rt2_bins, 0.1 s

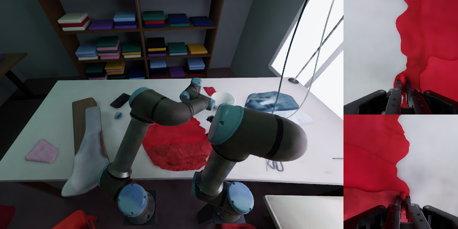R 410 -240 20, 0 1 -100, 41 -91 -1, 9. L 672 -118 20, 1 0 -100, -40 92 0, 9. Camera -123 65 909, 65 -1 -76, -2 -100 0

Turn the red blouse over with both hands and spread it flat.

0 128 129 132 128 128 128 254 128 129 132 128 128 128 255
